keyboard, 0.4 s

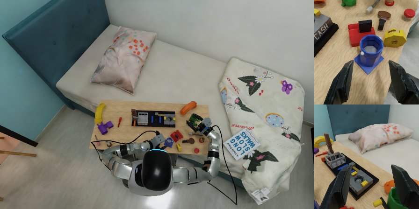R 226 937 425, -70 0 71, 71 0 70, 60. L 69 1069 313, 79 50 35, 40 1 -92, 53. Camera 1226, 2 87 48, 100 -2 0

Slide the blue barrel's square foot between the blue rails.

L> a1 w1
